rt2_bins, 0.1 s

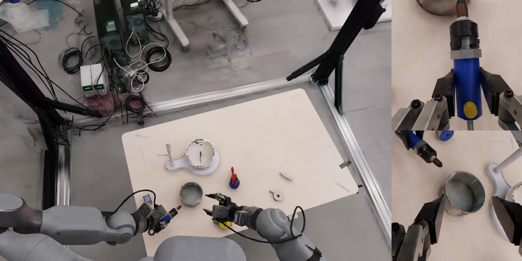R 325 -34 158, 37 66 -65, 90 -8 43, 55. L 273 124 52, 26 -40 -88, -74 -67 8, 26. Camera 35 15 1315, 46 1 -89, 6 -100 2

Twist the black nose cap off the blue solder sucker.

0 124 135 126 120 130 140 118 130 127 130 119 122 118 255
